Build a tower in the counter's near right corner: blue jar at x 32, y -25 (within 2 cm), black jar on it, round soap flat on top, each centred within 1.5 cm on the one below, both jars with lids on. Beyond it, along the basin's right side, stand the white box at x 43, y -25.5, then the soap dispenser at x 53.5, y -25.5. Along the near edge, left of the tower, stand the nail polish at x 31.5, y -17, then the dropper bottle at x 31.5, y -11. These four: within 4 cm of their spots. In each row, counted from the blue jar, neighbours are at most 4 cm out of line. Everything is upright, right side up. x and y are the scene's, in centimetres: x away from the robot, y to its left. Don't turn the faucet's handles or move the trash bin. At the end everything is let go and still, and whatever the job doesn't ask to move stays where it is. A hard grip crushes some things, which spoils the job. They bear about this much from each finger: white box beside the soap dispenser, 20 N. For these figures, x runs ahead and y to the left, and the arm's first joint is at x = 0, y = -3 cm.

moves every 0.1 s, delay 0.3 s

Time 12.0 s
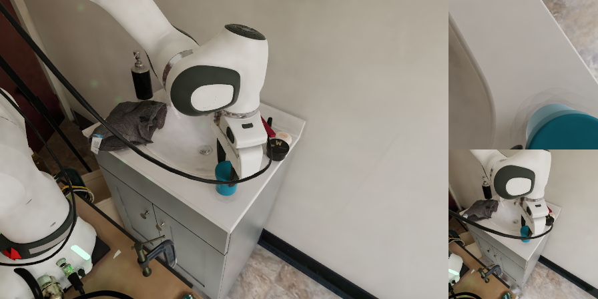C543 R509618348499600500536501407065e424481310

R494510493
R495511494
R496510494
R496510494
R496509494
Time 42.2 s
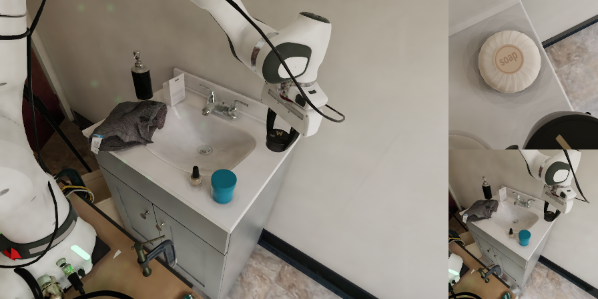C543 R549619387499600500550501414072e457497338

hold
hold
hold
hold
R490496491
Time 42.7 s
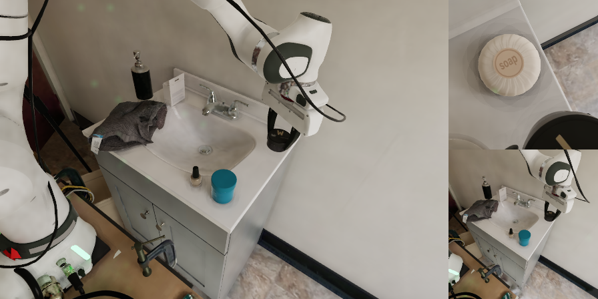C543 R550619387499600500550501414072e457496337

R481492481500501500490
R470488472500502500490
R461483465500504500490
R455478462501504499490
R452476462501504499490
R450476462502504499490
R449478462502504499490
R449480462502504498490
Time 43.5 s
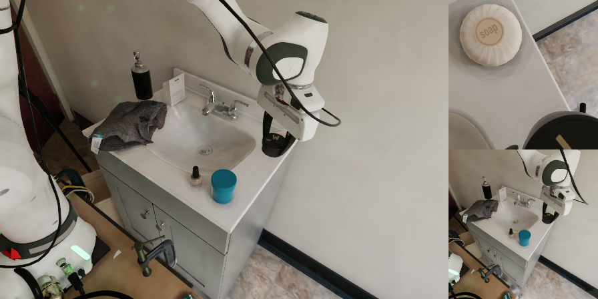C543 R543617379498600499547500412072e452492333

R449481462502504498490
R449483462502504498490
R450484462502504499490
R450485462503504499490
R451487462503504499490
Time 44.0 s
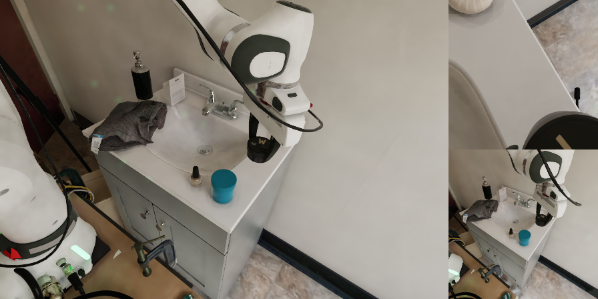C543 R530611366498600498542499409072e439485322

R461490471502503499490
R463494474
R466497477
R467500477
R473500482
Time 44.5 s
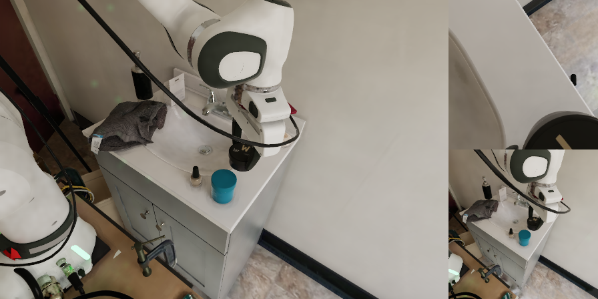C543 R517607354499600499537500407072e426481311

R479505487
R484509491
R488512493
R490513494
R492511495
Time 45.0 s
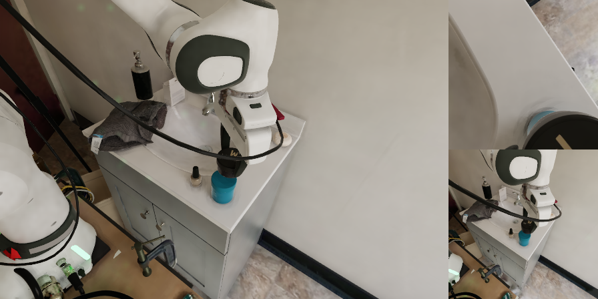C543 R511607349498600499537500407072e420481306

R493511495
R494511496
R495511496
R496511496
R496511496
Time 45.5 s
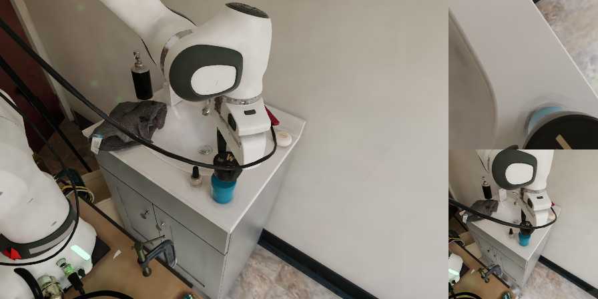C543 R509610348499600500537500407072e420481306

R496510496
R496509496
R496508496
R496507496
R495506496
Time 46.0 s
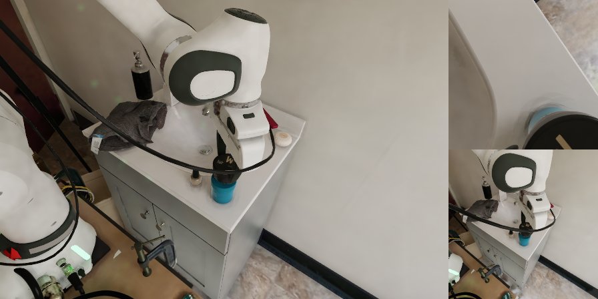C543 R509612348499600500537500407072e420481307

R495506496
R496505496
R497503497
R498501499
hold
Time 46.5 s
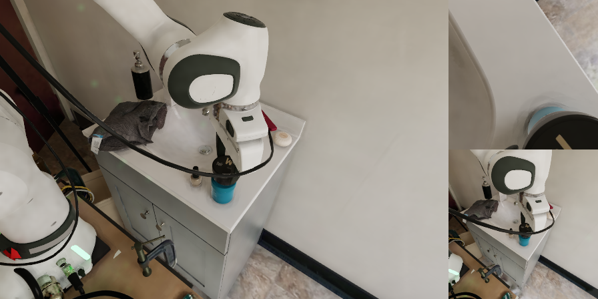C543 R509613348499600500537500407072e421481307

hold
hold
R499499500500500500514
R499499500500500500509
R499499500500500500508
